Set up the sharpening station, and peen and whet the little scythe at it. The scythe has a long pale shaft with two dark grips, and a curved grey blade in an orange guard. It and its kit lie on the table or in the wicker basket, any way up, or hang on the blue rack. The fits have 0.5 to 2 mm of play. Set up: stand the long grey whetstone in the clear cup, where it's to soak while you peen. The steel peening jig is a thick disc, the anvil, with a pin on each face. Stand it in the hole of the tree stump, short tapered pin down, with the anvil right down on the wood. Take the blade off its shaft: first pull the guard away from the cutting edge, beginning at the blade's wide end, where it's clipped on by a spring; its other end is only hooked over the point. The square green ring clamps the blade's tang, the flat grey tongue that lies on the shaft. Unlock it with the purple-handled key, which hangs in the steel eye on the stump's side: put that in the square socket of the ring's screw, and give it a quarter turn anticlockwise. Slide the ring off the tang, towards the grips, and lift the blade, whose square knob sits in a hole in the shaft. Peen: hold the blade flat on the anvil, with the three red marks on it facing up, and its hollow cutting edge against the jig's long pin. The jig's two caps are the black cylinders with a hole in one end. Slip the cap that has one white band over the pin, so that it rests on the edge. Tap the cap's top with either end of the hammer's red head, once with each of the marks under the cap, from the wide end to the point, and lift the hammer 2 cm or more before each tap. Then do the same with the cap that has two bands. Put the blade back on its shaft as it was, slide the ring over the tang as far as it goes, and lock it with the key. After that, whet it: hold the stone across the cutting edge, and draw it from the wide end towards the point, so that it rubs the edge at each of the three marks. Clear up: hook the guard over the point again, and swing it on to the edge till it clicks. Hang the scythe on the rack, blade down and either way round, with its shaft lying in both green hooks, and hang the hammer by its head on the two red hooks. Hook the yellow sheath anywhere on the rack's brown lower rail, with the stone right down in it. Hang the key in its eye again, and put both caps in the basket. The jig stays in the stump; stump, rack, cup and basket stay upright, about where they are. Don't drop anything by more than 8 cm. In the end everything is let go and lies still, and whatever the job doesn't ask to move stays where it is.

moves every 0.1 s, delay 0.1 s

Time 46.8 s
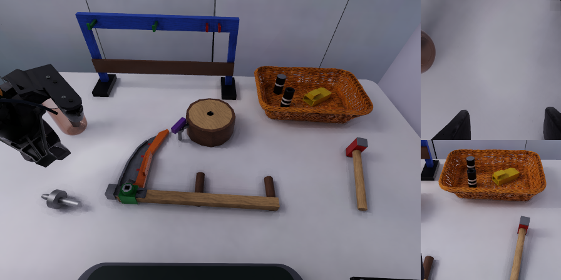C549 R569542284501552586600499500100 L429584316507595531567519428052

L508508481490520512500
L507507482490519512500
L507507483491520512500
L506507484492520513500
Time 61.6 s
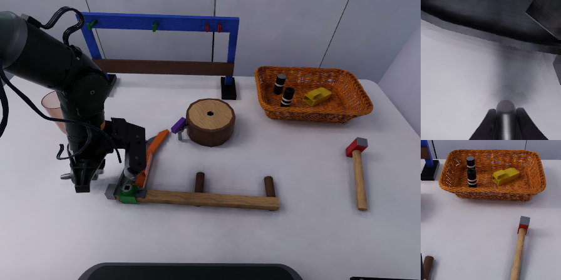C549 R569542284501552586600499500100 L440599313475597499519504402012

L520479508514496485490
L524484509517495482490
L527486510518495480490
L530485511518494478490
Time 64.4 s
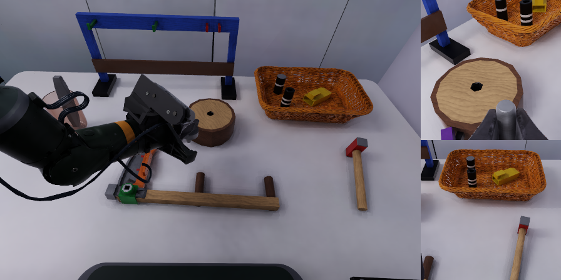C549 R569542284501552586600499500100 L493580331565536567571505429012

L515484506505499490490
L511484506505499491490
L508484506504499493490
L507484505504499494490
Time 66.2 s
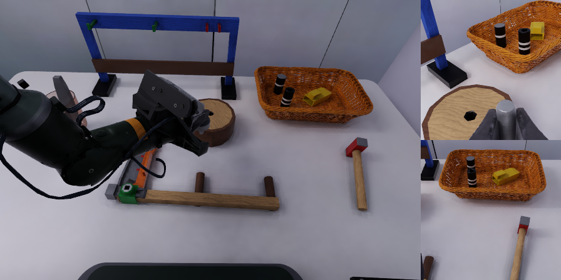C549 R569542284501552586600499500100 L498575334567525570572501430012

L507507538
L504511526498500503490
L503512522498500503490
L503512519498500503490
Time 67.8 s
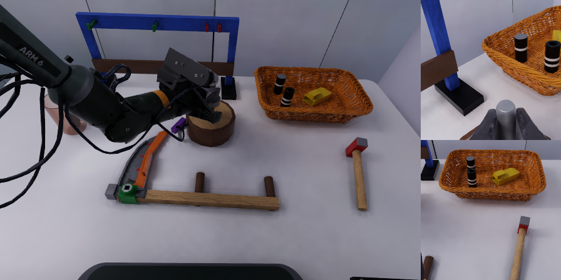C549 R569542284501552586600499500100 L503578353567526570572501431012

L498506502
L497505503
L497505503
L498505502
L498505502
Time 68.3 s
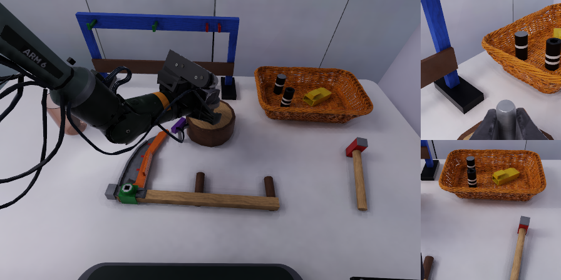C549 R569542284501552586600499500100 L503579354567526570572501431012

L499504501
hold
hold
hold
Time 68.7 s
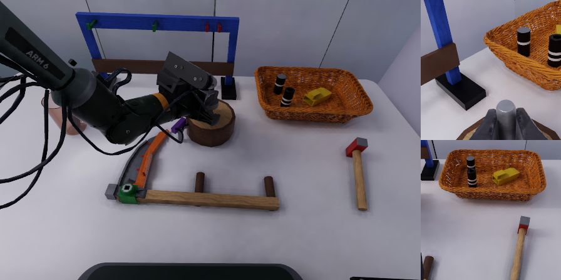C549 R569542284501552586600499500100 L503580354566527570572501431012

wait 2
L500501499
L500503499
L500505499
L500507499
L500507499
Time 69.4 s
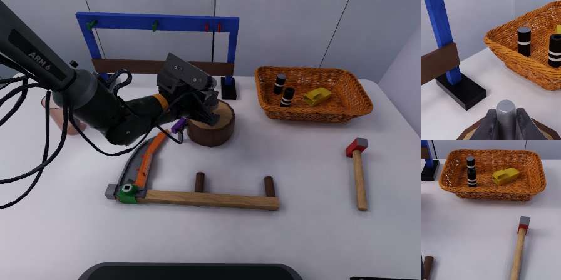C549 R569542284501552586600499500100 L503580354566526570572501431012

L500507499
L500509499
L499510499
L500511498
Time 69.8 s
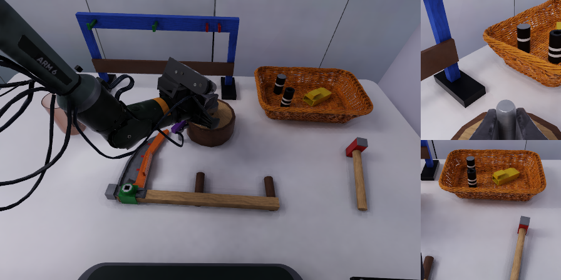C549 R569542284501552586600499500100 L503582354567526570572502431012

L500511498
L500513497
L500513497
L500511497
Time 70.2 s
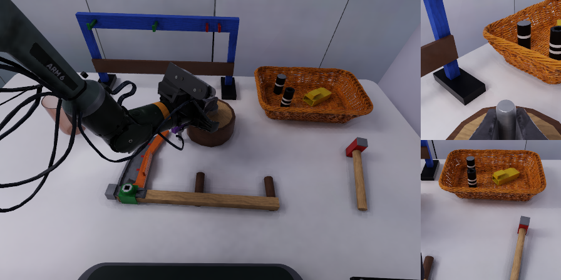C549 R569542284501552586600499500100 L503585354567525570572502431012

L500509497
L500507497
L500506497
L500506496
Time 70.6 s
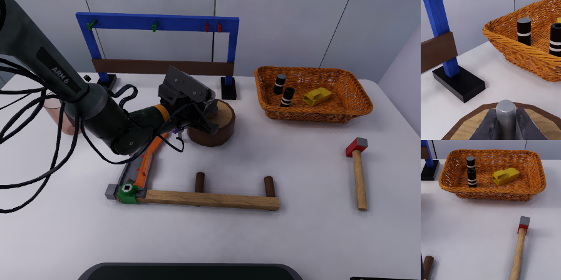C549 R569542284501552586600499500100 L503586354567525570572502431012

L500506497
L500505497
L500505497
L500505497
L500504497
L500504497
L500504497
L500503498
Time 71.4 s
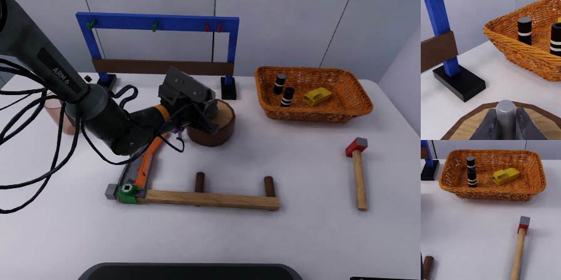C549 R569542284501552586600499500100 L503586354566525571573502431012

L500503497
L500503498
L500503498
L500503498
L500503498
L500503498
L500502498
L500502498
L500502499
L499502499
L499502499
L499502499
hold
L500501500500500500520
L500501500500500500520
L500500500500500500515
L501492506503500498500
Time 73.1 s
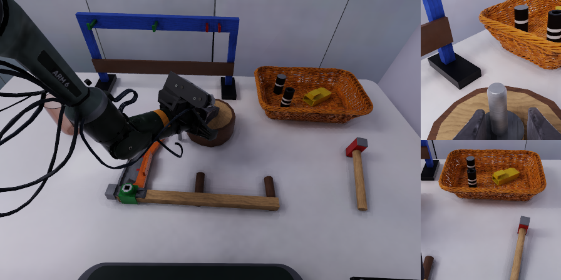C549 R569542284501552586600499500100 L502589352566529569572501431030

L501490507504499497500
L500490507504499497500
L500491507503499498500
L500494505
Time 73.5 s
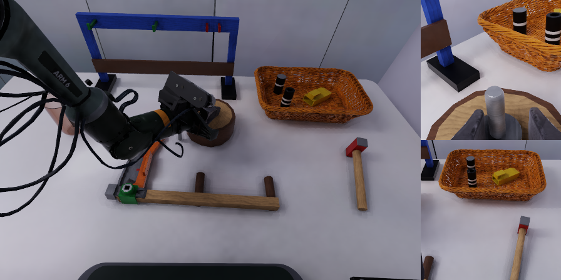C549 R569542284501552586600499500100 L503588352567527569572501430031

L499497504
L499498502
hold
hold
R500500503496497497478 L493496494
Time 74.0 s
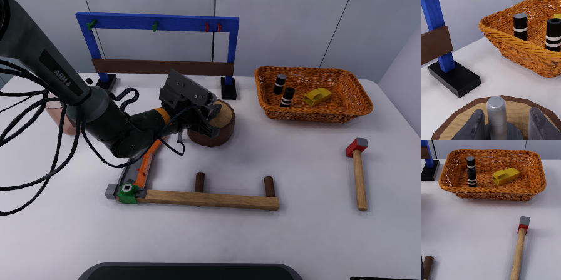C549 R569542284501552586600499500100 L503587353567526570572501430031

R500501506492494494478 L487492488
R500501511488491490489 L480488480
R501500513486489487500 L477485476
R502499515486487485500 L484488482
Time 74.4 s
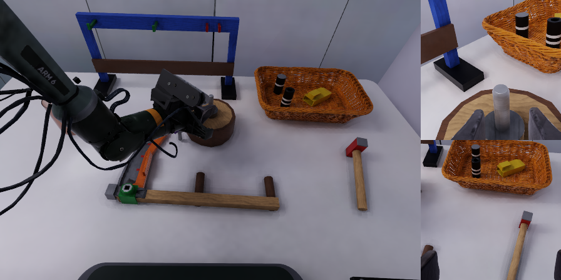C549 R569543286498559581600493507079 L499585349566526570572501431031

R502499515487485484500 L492493490
R502500516488484483500 L497496495
R502500517488484483500 L499498497
R503500517489484482500 L499498496
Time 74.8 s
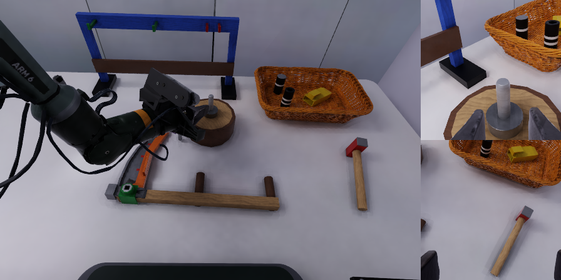C549 R569543291496571570595480525079 L496583347566526570573501431031

R503499518490484483500 L499499497
R503500518490483483500 L499499497
R503500518491483483500
R502500518491482484500
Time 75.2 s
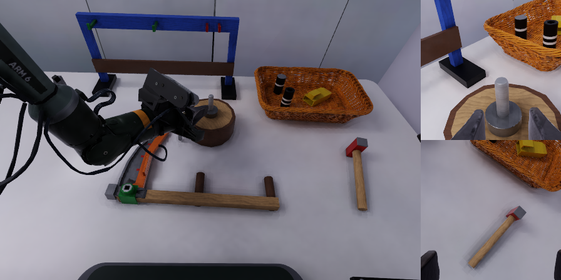C549 R570543297499579562583466544079 L495583346566526570572501431031

R501500518492482484500
R502500518492481483500
R502500518493481483500
R502500519493481483500
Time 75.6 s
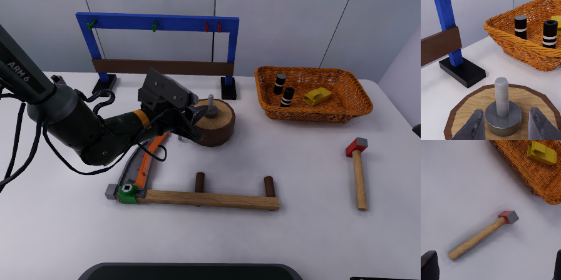C549 R570543303501584555566458563079 L495583346566526570572501431031

R503500519494481484500
R503501520493481484500
R503502521493481484500
R503504522493481484500
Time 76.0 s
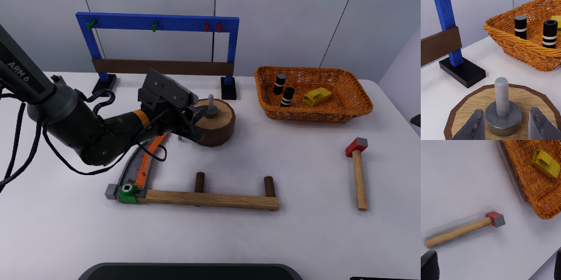C549 R570542309505587550543453577079 L495583346566526570572501431031

R503505523493481484500
R503507526492480484500
R503508528492480484500
R503511532492480485500
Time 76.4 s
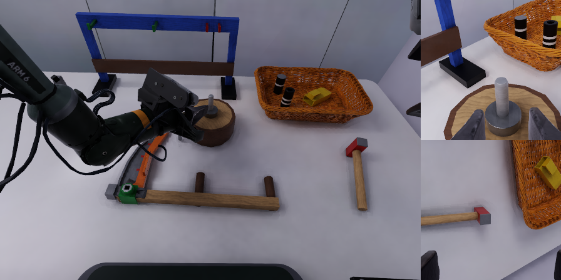C549 R571544317510590543518456588079 L495583346566526570572501431031

R502514534492480485500
R502516538493481487500
R502518540493481487500
R502515532495486491500
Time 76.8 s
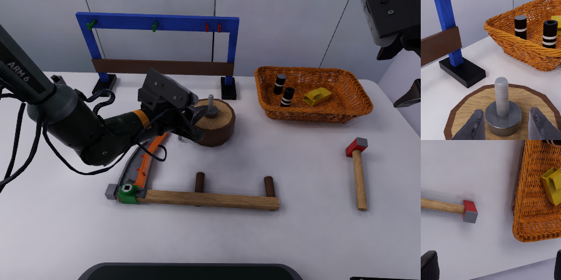C549 R572550327515592536492465593079 L495583346566526570572501431031

R502517531495488492500
R502519533495489493500
R502523538495488492500
R502517528497491494500
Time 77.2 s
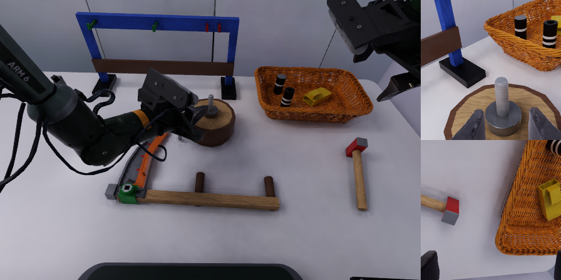C549 R571556337517593531476473593079 L495583346566526570572501431031

R503518527497493495500
R504520530497494496500
R504525536497493496500
R504520527498494497500
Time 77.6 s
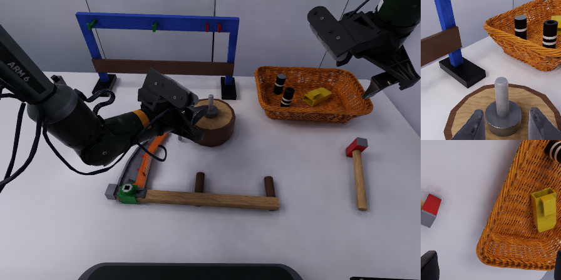C549 R571563347519594529467479592079 L495583346566526570572501431031

R504520527497495496500
R504522529496495496500
R504527534495495495500
R504521525495496496500
